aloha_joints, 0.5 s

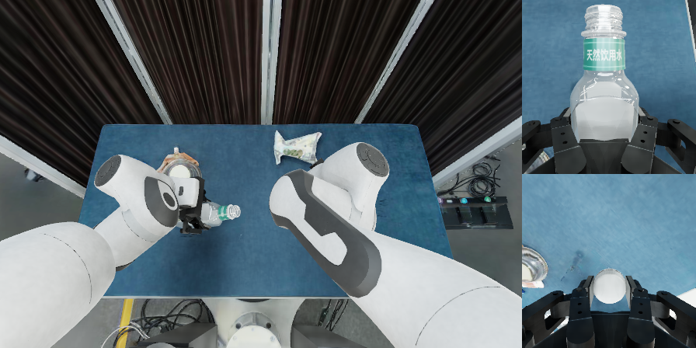R joints 12 -10 5 -150 38 141 -13, 405 -64 193, -1 39 -92, -70 -66 -28, 35. L joints 26 -4 -34 -153 -48 143 77, 401 144 131, 0 -42 -91, -100 -1 0, 56. Camera 189 -9 913, 40 0 -92, 3 -100 1
[0.462, -0.077, -0.600, -2.668, -0.838, 2.489, 1.352, 0.66, 0.211, -0.173, 0.092, -2.616, 0.662, 2.453, -0.220, 0.41]

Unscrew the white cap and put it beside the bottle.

[0.405, 0.102, -0.606, -2.699, 0.026, 2.791, 0.560, 0.19, 0.198, 0.155, 0.177, -2.591, -0.056, 2.745, 0.422, 0.00]
